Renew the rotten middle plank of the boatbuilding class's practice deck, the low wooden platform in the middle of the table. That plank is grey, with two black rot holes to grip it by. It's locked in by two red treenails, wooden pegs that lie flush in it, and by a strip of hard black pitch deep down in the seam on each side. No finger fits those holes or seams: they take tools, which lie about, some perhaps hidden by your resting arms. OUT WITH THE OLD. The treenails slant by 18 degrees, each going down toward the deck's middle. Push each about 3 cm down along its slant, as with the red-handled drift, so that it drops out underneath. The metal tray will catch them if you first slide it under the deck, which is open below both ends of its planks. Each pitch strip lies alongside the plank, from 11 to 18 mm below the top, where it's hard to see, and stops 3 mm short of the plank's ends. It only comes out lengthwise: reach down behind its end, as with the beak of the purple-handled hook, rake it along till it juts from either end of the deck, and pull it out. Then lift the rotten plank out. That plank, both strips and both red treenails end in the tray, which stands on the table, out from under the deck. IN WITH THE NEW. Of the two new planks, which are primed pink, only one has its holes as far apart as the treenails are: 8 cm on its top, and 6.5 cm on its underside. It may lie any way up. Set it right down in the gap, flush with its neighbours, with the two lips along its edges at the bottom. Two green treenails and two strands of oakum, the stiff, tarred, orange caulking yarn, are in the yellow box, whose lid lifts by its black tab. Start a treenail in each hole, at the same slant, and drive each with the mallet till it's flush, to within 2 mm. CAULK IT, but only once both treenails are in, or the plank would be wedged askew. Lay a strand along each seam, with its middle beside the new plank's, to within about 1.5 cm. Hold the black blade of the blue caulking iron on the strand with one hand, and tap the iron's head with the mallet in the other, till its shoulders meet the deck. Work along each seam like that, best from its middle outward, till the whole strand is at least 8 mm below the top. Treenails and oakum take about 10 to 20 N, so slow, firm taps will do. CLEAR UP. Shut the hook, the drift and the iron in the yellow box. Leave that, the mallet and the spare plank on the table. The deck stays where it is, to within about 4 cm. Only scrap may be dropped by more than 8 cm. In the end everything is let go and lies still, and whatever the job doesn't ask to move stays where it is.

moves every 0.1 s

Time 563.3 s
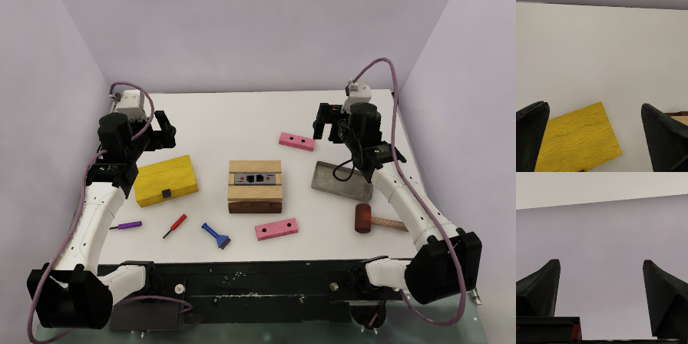C559 R552673395483539591402487487092 L431670387509532594599487495092

R508508496495502500500 L501509493498502510494
R516516493491504500500 L501517486495505519494
R531531486482507499488 L502528477492508531489
R542542480475509500488 L500531470491510539492
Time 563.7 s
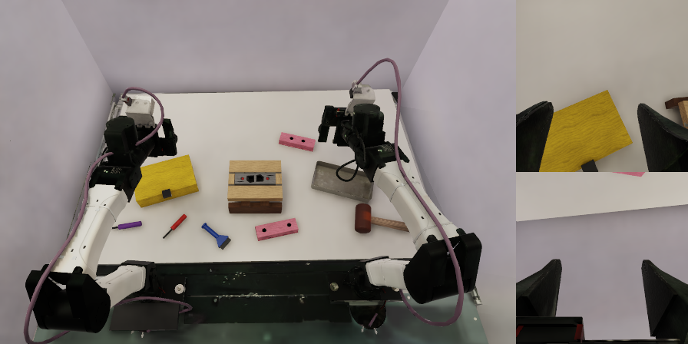C559 R559678393489548587401488493085 L433675383509539592599502489082

R549552474468510500483 L497535467491510545487
R550557470465511501491 L493536467492510548492
R549558467463510501485 L490540467492510550487
R548558465463510501491 L488541468492509550492
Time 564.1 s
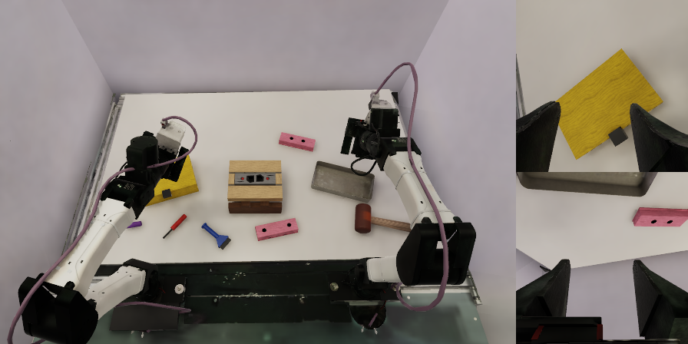C559 R577695387501574567401490513067 L435688373503550587588540474067

R546554465464509501486 L487543469492509550487
R543550466466508501492 L487543470493508550492
R537544469471506501489 L486544471494508549488
R533539472474505501494 L486543473495507548492
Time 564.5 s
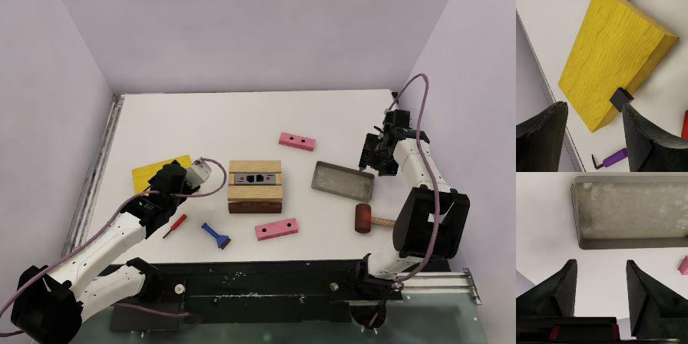C559 R591712378507592539404496527053 L435706361491559580556570455053

R523532479481502500495 L487536480498506542490
R516527486487500500500 L488530486500504537495
R508515492493499499500 L487521499502502527495
R504507494496498499500 L487516508504500520500
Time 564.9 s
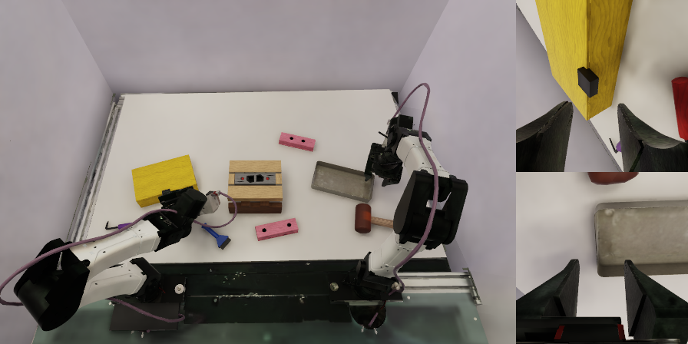C559 R596719375507596527405498530051 L433720355477560577524580445045

R502503495 L491503513506499511500
R502503495 L494496511507498506500
R502503495 L496489508507498503500
R502503495 L495490506506497502500
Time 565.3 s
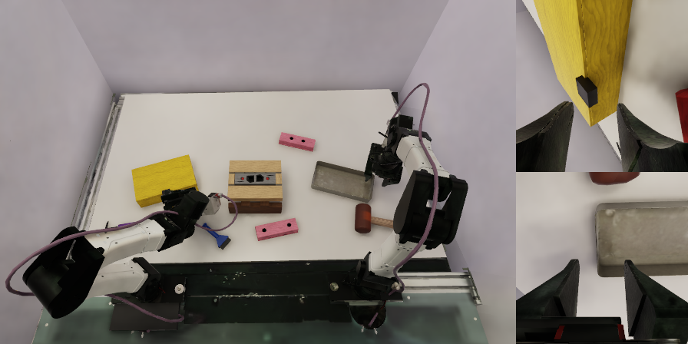C559 R596719375507596527404498529051 L433721358475556579518583447044

R502503496 L494493503504497502500
R501503496 L494495502503497502500
R501503496 L494496501502498502500
R500502496 L495498500
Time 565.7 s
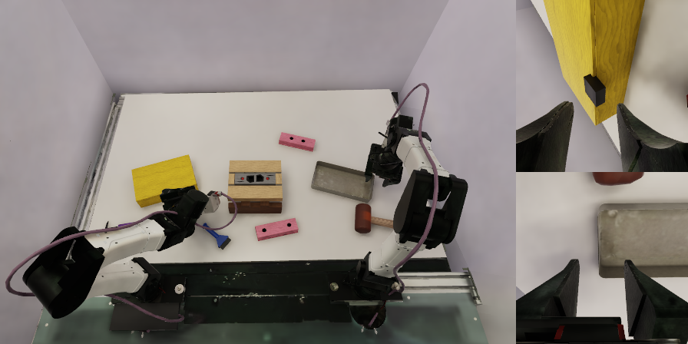C559 R596720375507596526404499528051 L432720358473554580518584449044

R500502496 L497500499
R500501497
R499501498
hold
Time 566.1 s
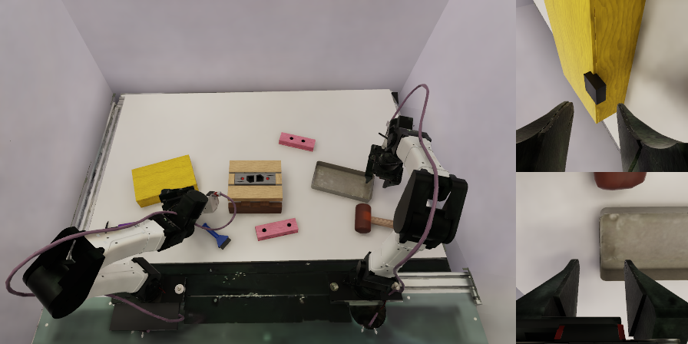C559 R596720374507597525404500528051 L431720358472553580517585450044

hold
hold
R498510502 L498504507
R497519503 L495508514
R497527504 L494512520
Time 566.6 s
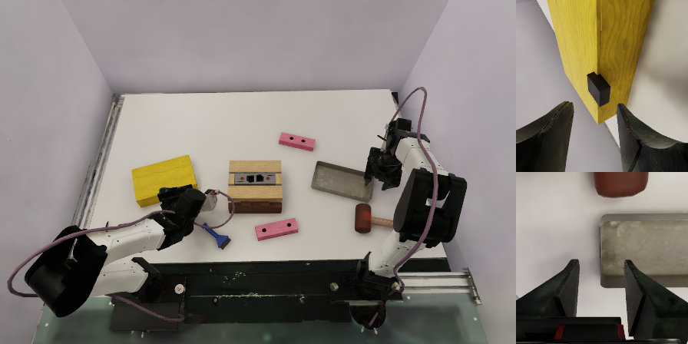C559 R596724372507597522404500528051 L429720360469552580518585451044

R498528508 L496514523
R499519512505501499500 L503500518499503498500
R500511514506501499500 L507485513499504497500
R500503514507500499500 L510470509498504496500
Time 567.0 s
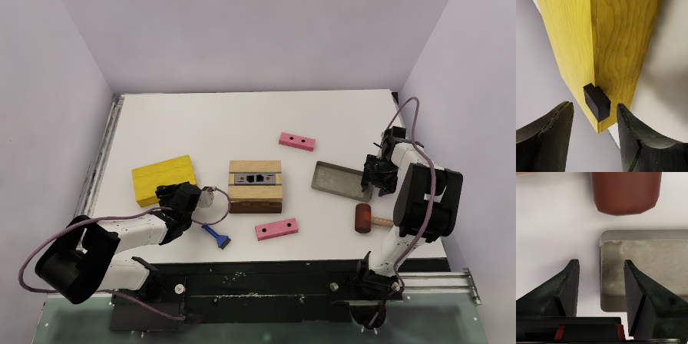C559 R596731372506598521404500529051 L426721363468554578517584449044

R500500513506500499500 L510459509497504495500
R499499511505500500500 L507455512495503496500
R499498509504501500500 L504455513492503496500
R499498509504501500500 L501458517489503497500
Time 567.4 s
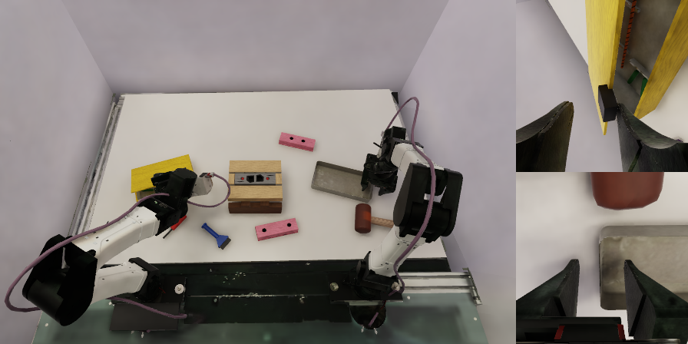C559 R596731373507597523404500529051 L427707367470555578521583449044

R499498508503501500500 L499460520488504497500
R498499507503500500460 L497464524486504496500
R498499505502500500460 L497470527483505496500
R498499504502500500460 L496476531481505495500
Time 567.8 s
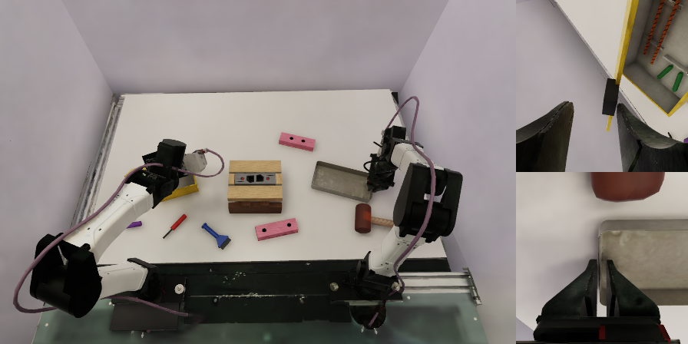C559 R596731374507597525404500528009 L423694375471563572525578442044

R498499502501500500487 L496479533481506494500
R498499501500500501494 L496484535481506493500
L496487536481506493500
L496492537481506493500
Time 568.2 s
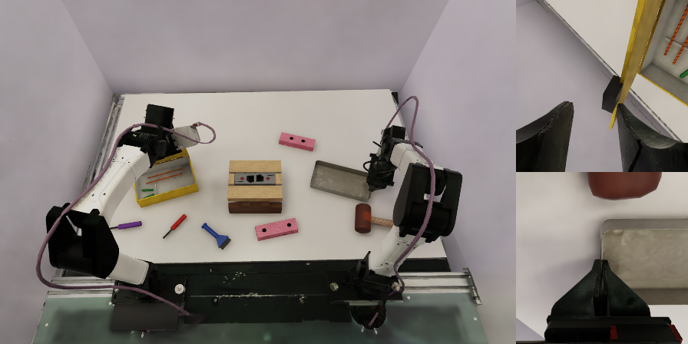C559 R596731374507596525404500529002 L419688388474574562528567431044

L495495538481506492500
L496501535482506492500
L496505533483506492500
L499509524485505493500
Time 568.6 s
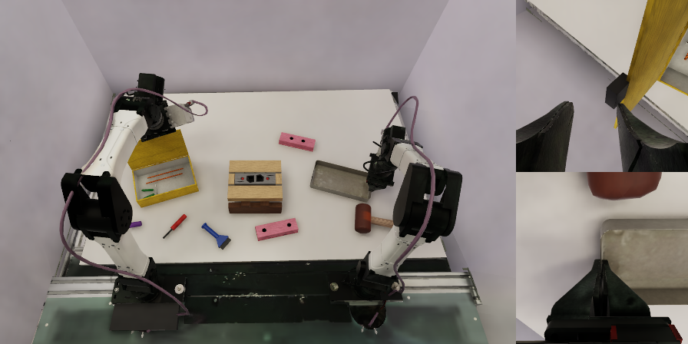C559 R596731374507596525404500529002 L414687401477583551530556423044

L501511519487505493500
L503511513489504494500
L503509510490504494500
L504507505492504494500
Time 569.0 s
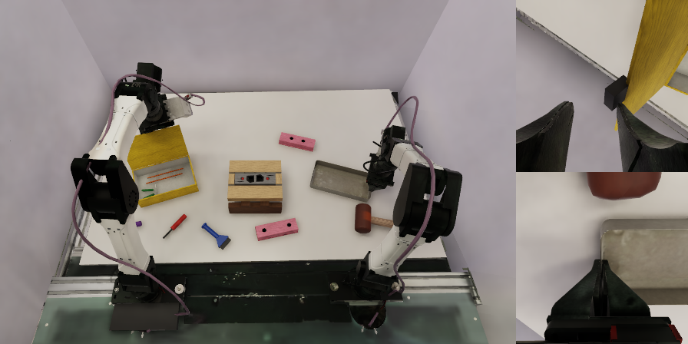C559 R596731374507597525404500529002 L412689407480587545531549418044

L506505501494504495500
L507503498496503495500
L508501498497503496500
L508501500498503496500
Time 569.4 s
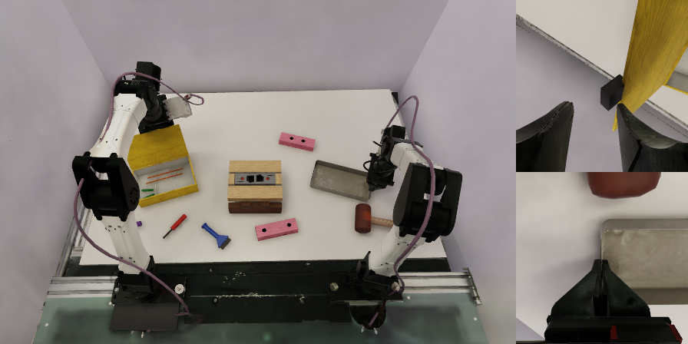C559 R596731374507597525404500529002 L412690407481589542531546417044

L507500500498502496500
L506500501498502496500
L505501500499501497500
L503502499
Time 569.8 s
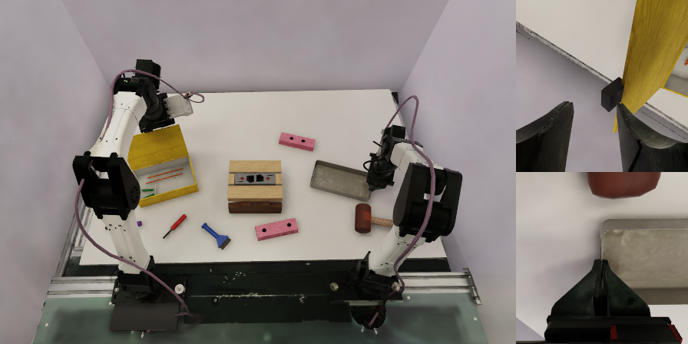C559 R596731374507597525404500529002 L414689407485589542531545416044

L501503498
L500502499
L499502499
L499502499
L499502499
L499502499
L499502499
L499502499
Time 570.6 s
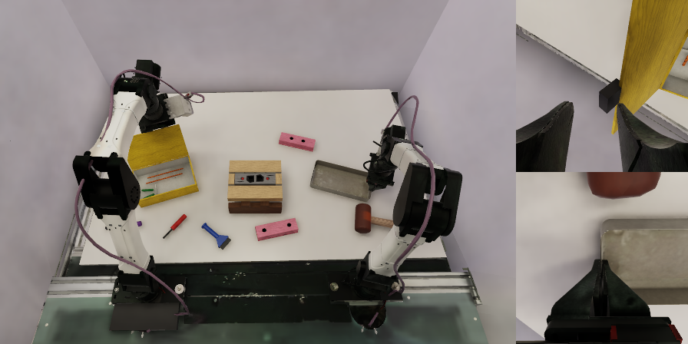C559 R596731374507597525404500529002 L414690407486590542531544416044

hold
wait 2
L499498501
L499498501
R484499501500493500498 L503486494
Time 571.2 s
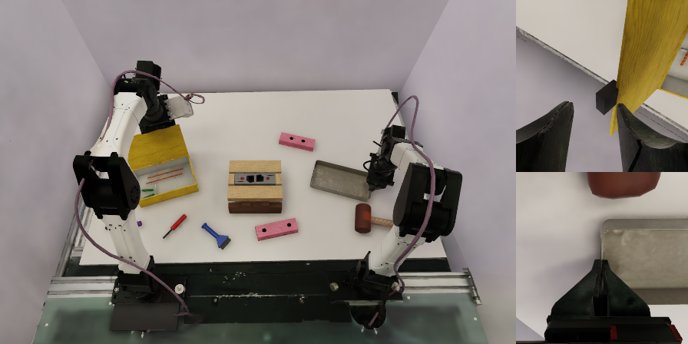C559 R596731375507597525404500529002 L414691407486590541531543415044

R468498502500486500498 L506474487
R454498502500480500498 L515481466496495497500
R448498501500477500498 L523487446493489494500
R456498499500479500498 L529499430491483492493
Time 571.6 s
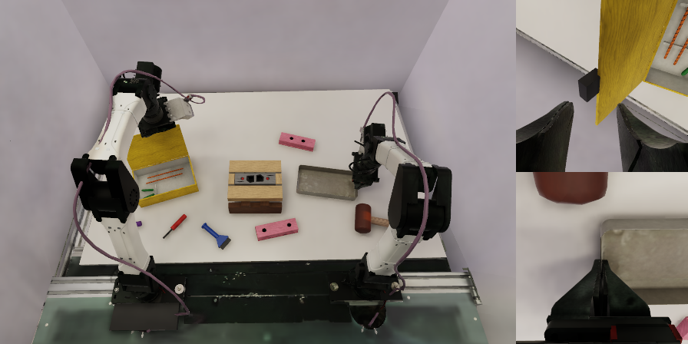C559 R582731376502597526401499511002 L417689399486592536536539415043

R463498497500482500498 L534515419488479490493
R478498497500489500498 L533530418486477490492
R490498497501494500498 L531538422486476490500
R498498498501497500498 L530543427487476490495
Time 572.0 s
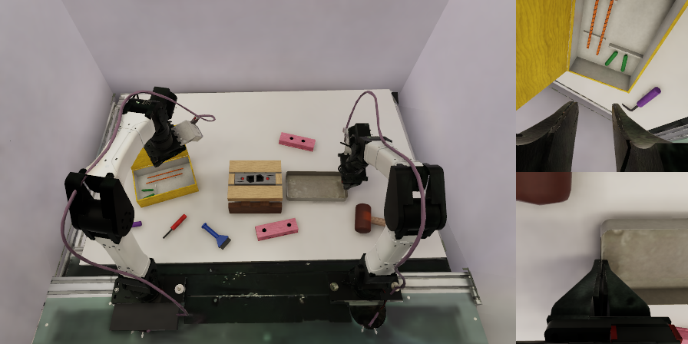C559 R574731376499597525400499500002 L425699375487597519554523419035

R501498498 L531544432488476489500
R501498498 L532545439491477489500
R501498498 L533546443492478489500
R501498498 L531543452494480490500
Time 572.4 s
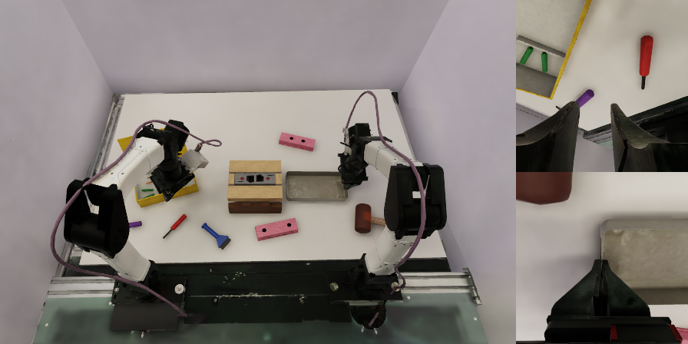C559 R574731376499597525400499500002 L432715354492600504570508429032

R501498498 L529539459495482490500
R501498499 L523532475498486492495
R501498500 L519528484499490493495
R500498502 L515516494501494495500
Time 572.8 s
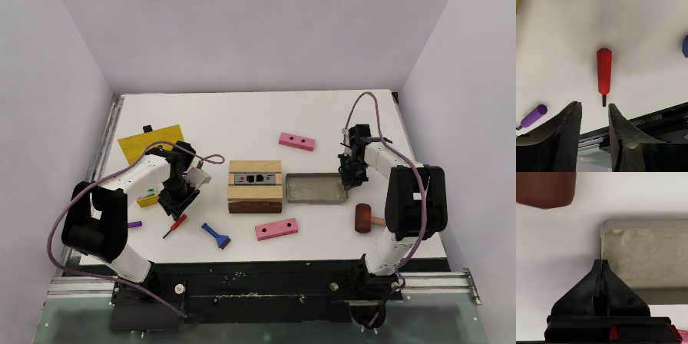C559 R574730375499597525400500498002 L437726345497600498579502439028

R500498502 L512507499501496496500
R500499502 L509501500500498497500
R500499502 L507500498
R500499502 L506499496
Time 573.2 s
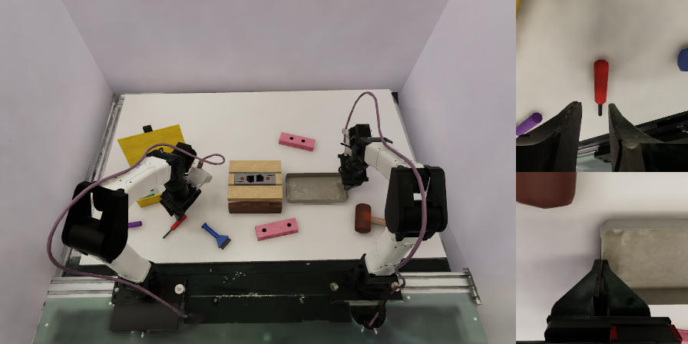C559 R574730375499597525400500498002 L438727345499600501581501441028

R499499502 L506499496
L505499496
L503499497
L501499498
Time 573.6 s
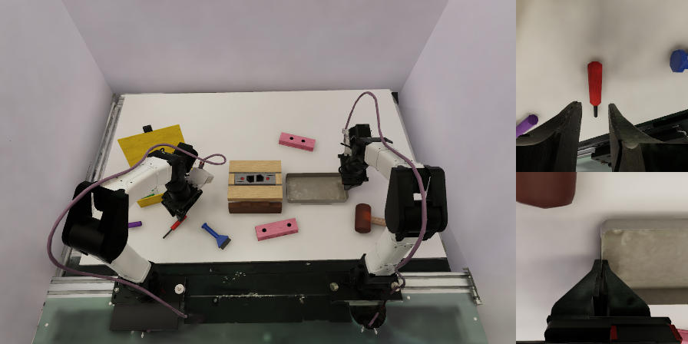C559 R574730375499597525400500498002 L440727345500600500581500441028

hold
hold
hold
hold
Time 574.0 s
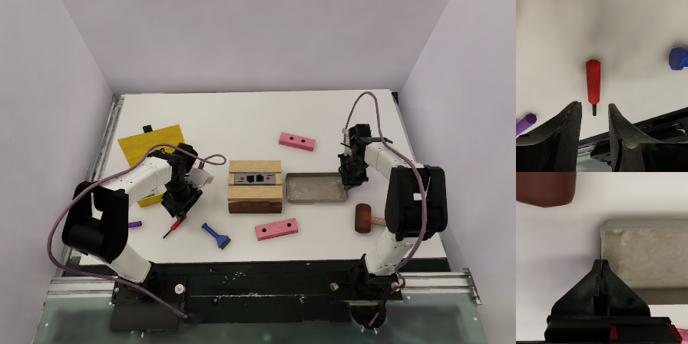C559 R574730375499597526400500498002 L440727344500600499581499441028

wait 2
L501499502
L501499502
R487500500 L501508502
R473500500 L501517502501501500500
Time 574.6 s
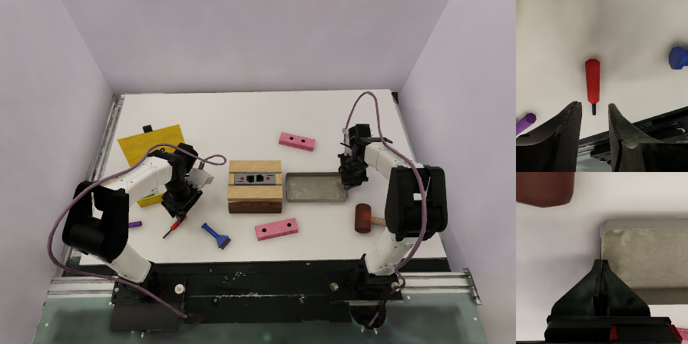C559 R573730375499597526400499498002 L440728344500600498581499441028

R458500499 L500523501
R450500499 L499527500
R450500499 L499524497
R451500501500504499498 L499519498
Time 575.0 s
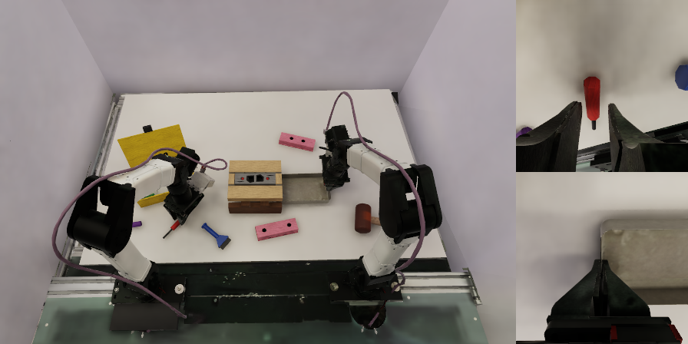C559 R557729374496596527400497495002 L440733345500600498581499441028

R452502502499505499498 L499513499
R452505499497505498498 L499509498
R457509497496505498498 L498507497
R461509496496505498498 L498507495
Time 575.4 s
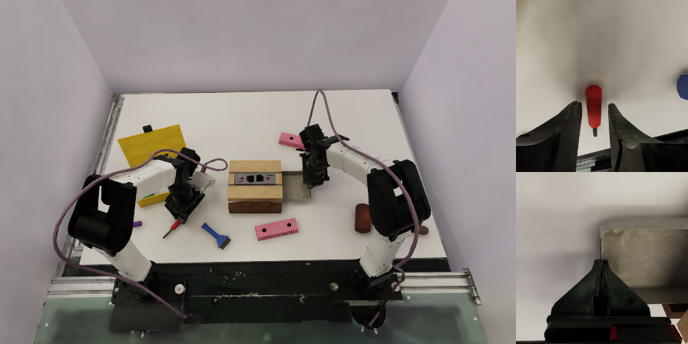C559 R542728374496596529400497496002 L440734346500600500581500441028

R470510496496504498498 L497507494
R475511497496504497498 L497507494
R486511498497503497498 L497506495499501501472
R494510498497502496498 L499503498500501500472
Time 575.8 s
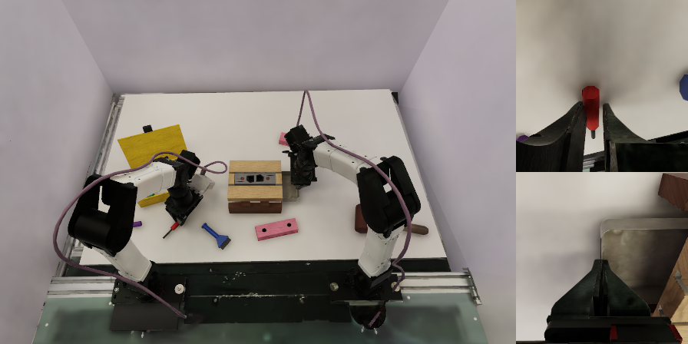C559 R534728374495596528400495498002 L440736344500600499581499441015

R501510497497502496498 L500501500501501500483
R503510498497501496498 L500501501501501500488
R503510498497501496498 L500501501501501500488
R503510498497500496498 L500501501501500500488
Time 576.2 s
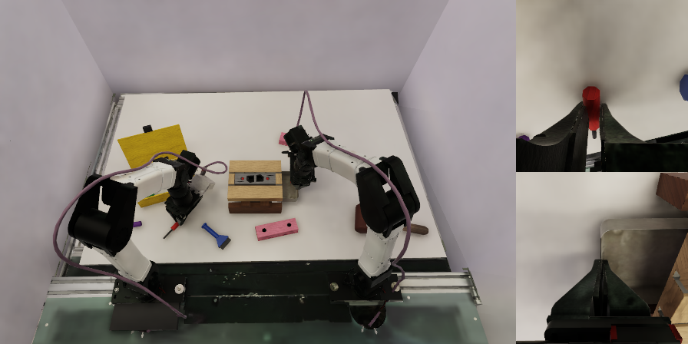C559 R534729374496596528400496499002 L440736344500600499580499441013

R502509498497500496498
R502505498498500497498
R500501498499500498528
R500499499500499499528
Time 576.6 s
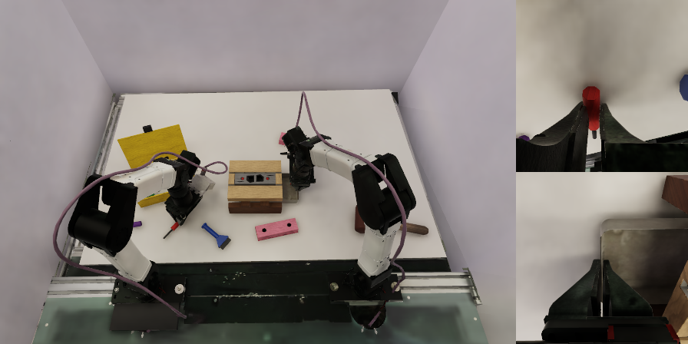C559 R534731374498597526400498500016 L440736344500600499580499441013

R501500499500499499525
R502501498
R502501498
R502501498
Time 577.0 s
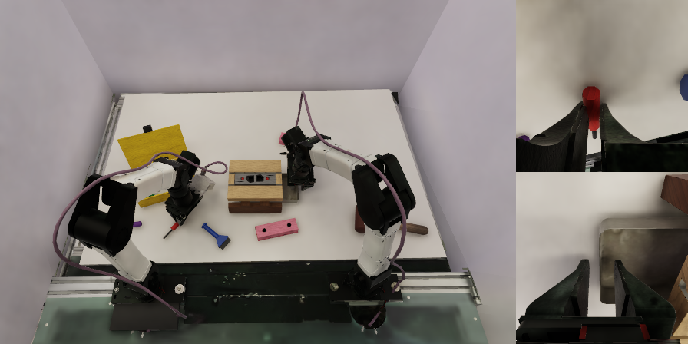C559 R534731374499596526400499500029 L440736344500600499580499441013

R502501498
R501489498
R501478498
R508466499
R513457502501500501500
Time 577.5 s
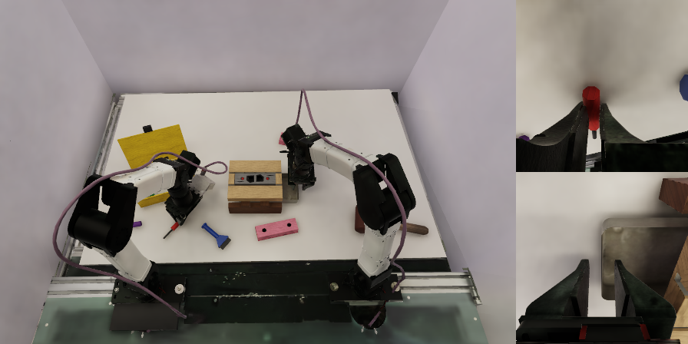C559 R534727373500597524400500500029 L440736344500600499580499441013

R532460501502500501506
R549466500502500501506
R556476499501500501507
R553485495
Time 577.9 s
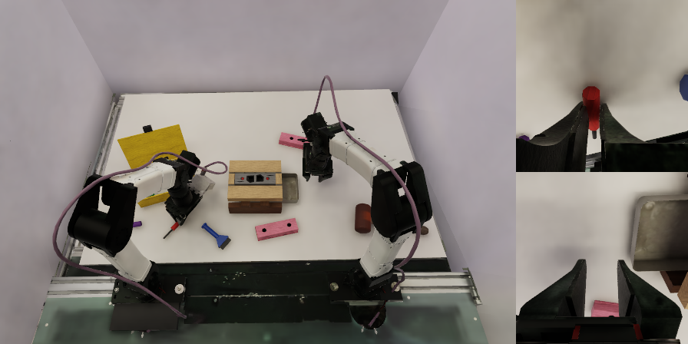C559 R548718376502596527400501504036 L440736344500600499580500440013

R538492492498496501500
R528494492498495502500
R514495493499495503500
R506495494500495503500
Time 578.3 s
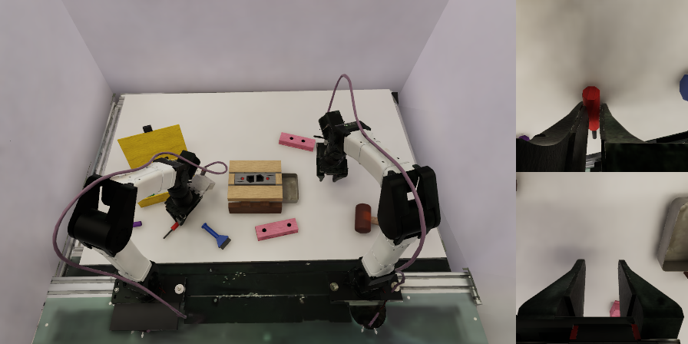C559 R557717375503597525400502503037 L440736344500600499580500440013

R502495495500497503500
R500496495501497503500
R500496496501498503500
R500496496501498503500
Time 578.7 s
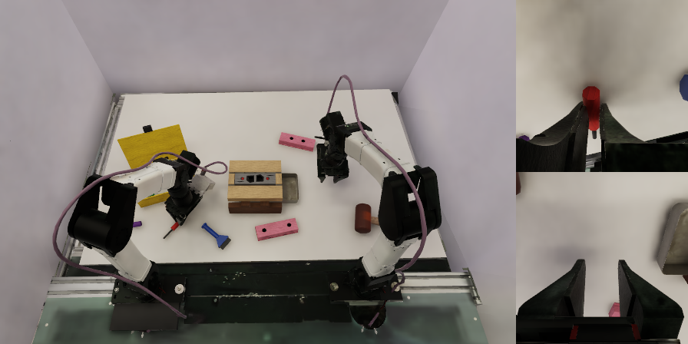C559 R557717374502597525400501500037 L440736344500600499580500440013

R500495498501499503500
R500497500
hold
hold
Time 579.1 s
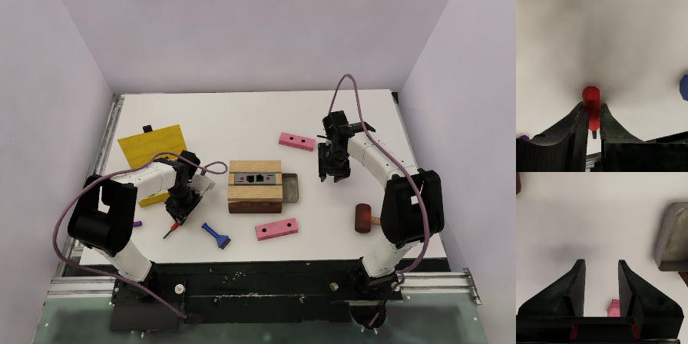C559 R557716374499597526400499500037 L440736344500600499580500440013

hold
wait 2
L500487501
L500473501
L510457514507501500490
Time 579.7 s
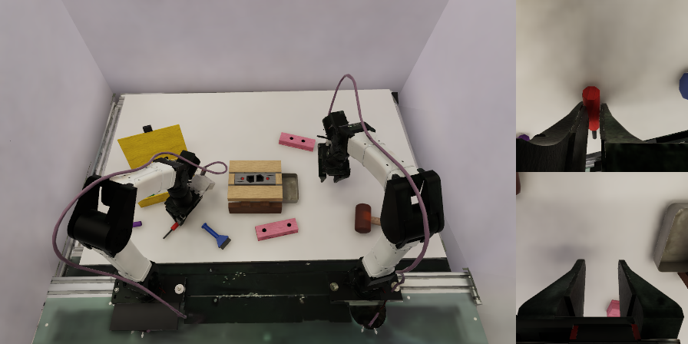C559 R557716374499597526400499500037 L440735344500600499580499440013

L520442528514502500490
L535433544523502499490
L542431548527500498490
L547433543529498496490
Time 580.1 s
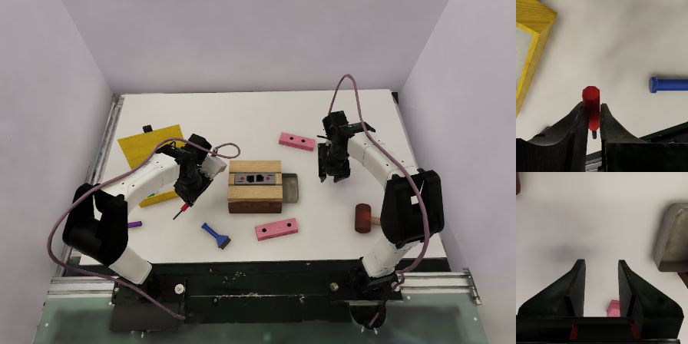C559 R557716374499597526400499500037 L451719356503598519576510436013

L550433540530497493490
L554433539534498489490
L559430543538500485490
L562430543542502481490
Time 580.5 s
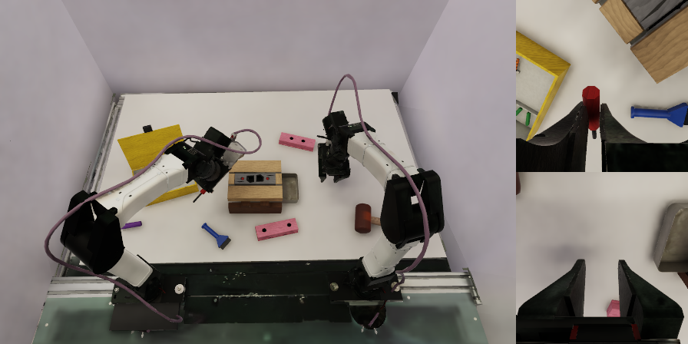C559 R557716374499597526400499500037 L468706364512589544573522436013

L564428544544503478490
L564425538545503475490
L561426531545503473490
L561429521543502472490
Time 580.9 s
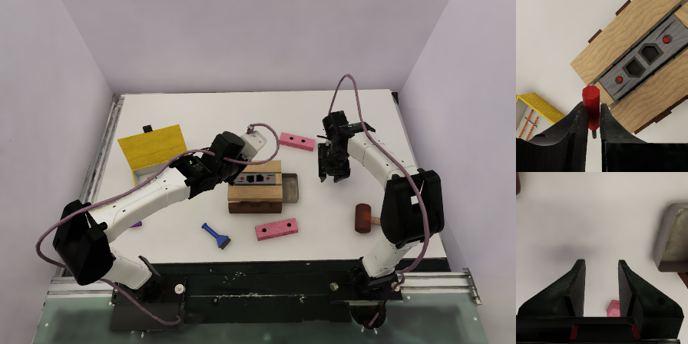C559 R557716374499597526400499500037 L487692371532563570573531439013

L564428516543502469490
L569445515538498470490
L571462514532495471490
L560486514523492476490
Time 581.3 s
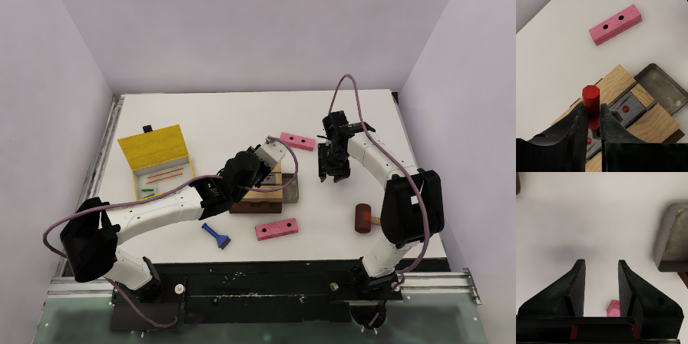C559 R557716374499597526400499500037 L509686371547532583576533444013

L546505512515490480490
L523506511511490484490
L510499510509491485490
L500492510508492486490
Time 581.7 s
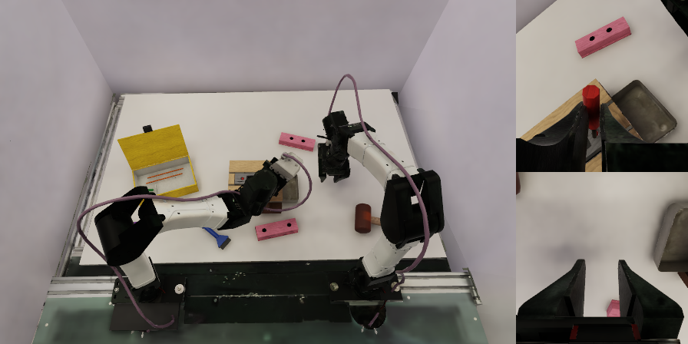C559 R557716374499597526400499500037 L517696372545523586580533450013

L497491510506494487490
L498489509505495489490
L500487508503496491490
L501485508503496492490
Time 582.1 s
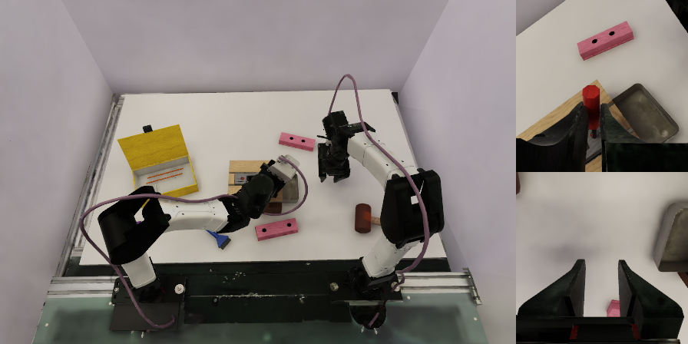C559 R557716374499597526400499500037 L516697372544519588582531452013

L501485507502496493490
L500486507502496493490
L500487507502496494490
L501487507502497494490
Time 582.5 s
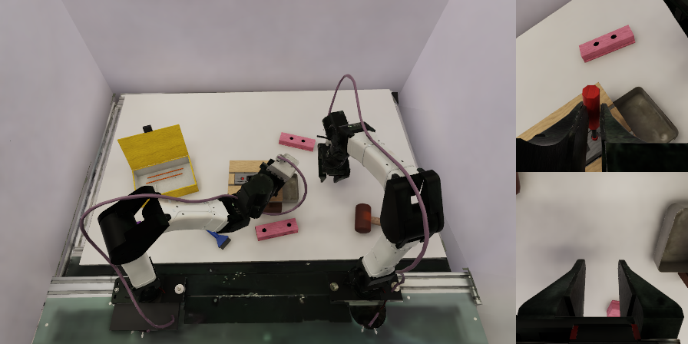C559 R557716374499597526400499500037 L516696373543517589584530454013

L502489505502498496490
L503491503501499497490
L503492503
L503494502
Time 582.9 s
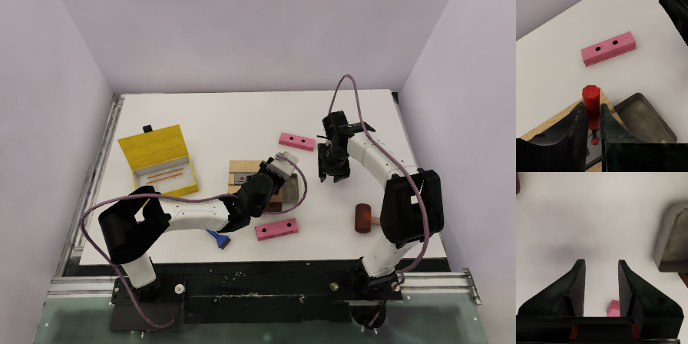C559 R557716374499597526400499500037 L517694374542515589585527455013

L501496501
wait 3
L499503499
L499505498
L498506497
L497507497
L497507497
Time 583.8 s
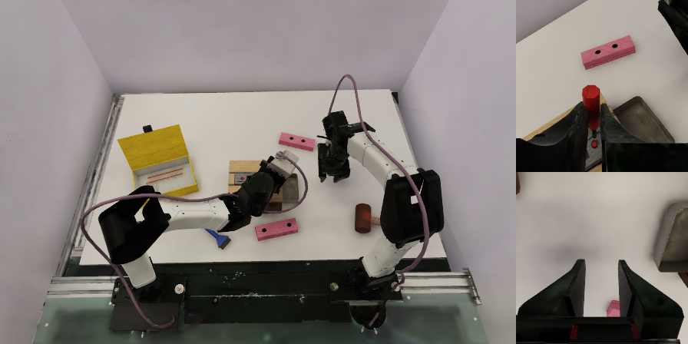C559 R557716374499597526400499500037 L517693374542514589585527455013

L497508497
L497508497
L497508497
L495510498
L494512499
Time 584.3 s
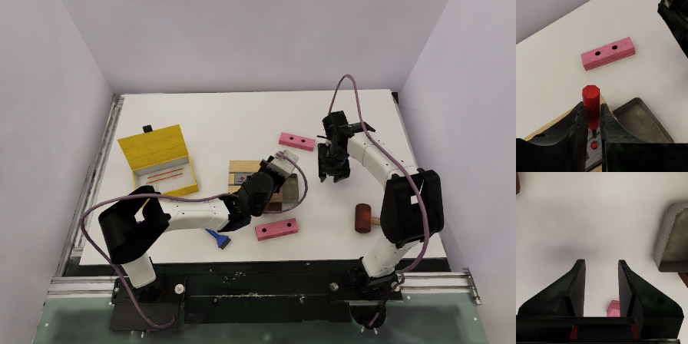C559 R557716374499597526400499500037 L517693374542513590586526455013

L493514498
L493515499
L493515499
L494515500
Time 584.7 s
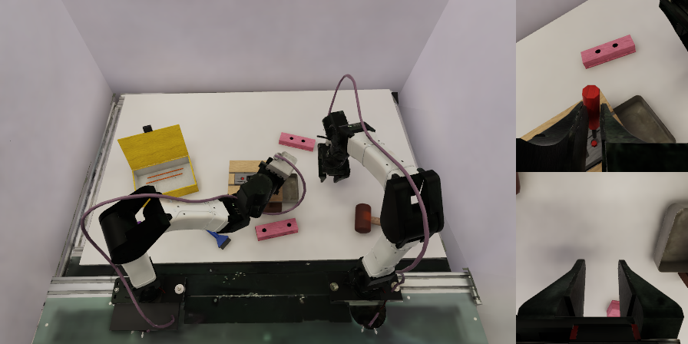C559 R557716374499597526400499500037 L516694374542513590586526456013

L494513499
L495512499
L495511499
L496510499
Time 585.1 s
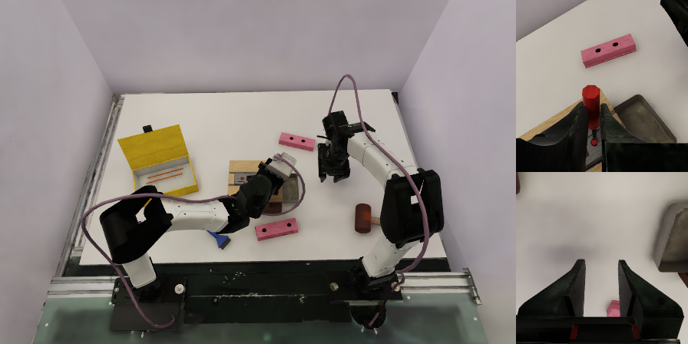C559 R557716374499597526400499500037 L516695374542513590586526456013

L495510499
L495511499
L496510499
L498506500
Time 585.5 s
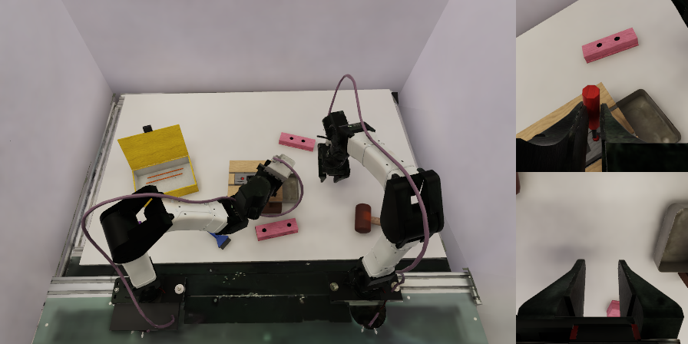C559 R557716374499597526400499500037 L515697373542515590585527456013

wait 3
L502497499
L504494498
L505493497
L506493496
L506493496
L506493497
L505493498
L505493498
L504495499
L502496500
